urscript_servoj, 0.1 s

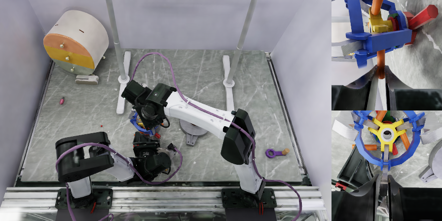R joints 59 119 111 -64 12 27, 242 65 138, 33 15 -93, 50 -87 3, 13. L joints -73 99 24 32 -67 42, 232 112 62, 96 -1 -27, -27 -14 -95, 11. Camera -175 42 954, 51 -4 -86, -1 -100 4
servoj([1.0311, 2.0758, 1.9350, -1.1245, 0.2066, 0.4733]) # right
rq_move(217) # right
servoj([-1.2742, 1.7310, 0.4226, 0.5592, -1.1745, 0.7366]) # left
rq_move(224) # left

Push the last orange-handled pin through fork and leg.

servoj([1.0319, 2.0779, 1.9181, -1.1075, 0.2195, 0.4763]) # right
rq_move(226) # right
servoj([-1.2782, 1.7247, 0.4218, 0.5487, -1.1953, 0.7266]) # left
rq_move(255) # left
